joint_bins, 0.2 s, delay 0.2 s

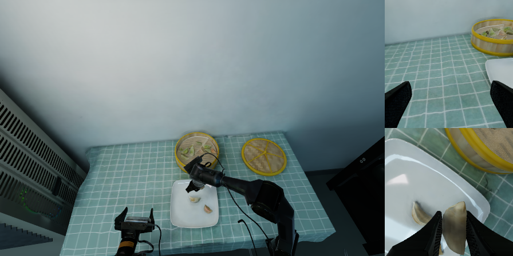R joints 51 113 -86 -15 62 27, 288 3 93, 22 -4 -97, 50 -85 15, 27. L joints -5 -1 0 -8 23 11, 172 272 152, 94 -10 -34, -14 -99 -9, 99. Camera -87 51 953, 65 -4 -75, -10 -99 -3

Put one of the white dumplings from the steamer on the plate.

141 127 135 128 127 139 51 128 128 128 128 128 128 255
